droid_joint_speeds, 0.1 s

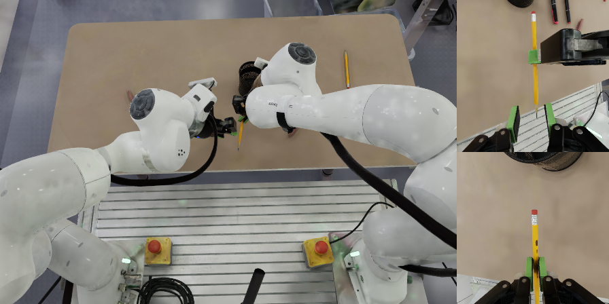R joints -3 -5 44 -138 33 148 28, 390 -26 89, 5 37 -93, -17 -91 -37, 5. L joints -29 -22 -22 -154 -51 160 -6, 320 25 133, 21 -51 -84, -8 -86 50, 32. Camera -178 18 1119, 41 0 -91, -3 -100 -2

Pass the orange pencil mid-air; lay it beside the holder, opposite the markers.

[0.16, -0.25, -0.28, -0.18, 0.74, -0.12, -0.86, 1.00, -0.01, 0.05, -0.06, 0.04, 0.05, 0.07, -0.12, 0.61]
